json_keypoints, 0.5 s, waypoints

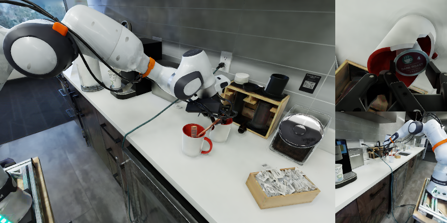R 795 -238 87, 40 -20 -90, -22 93 -31, 50. Camera 226 -571 527, 53 65 -54, 78 -63 1
{"arm": {"points": [747.6, -214.3, 194.4, 803.0, -270.6, 97.6, 787.4, -206.3, 76.2]}}

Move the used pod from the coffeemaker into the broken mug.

{"arm": {"points": [743.8, -212.5, 181.6, 797.0, -264.7, 83.1, 784.9, -210.6, 65.2]}}
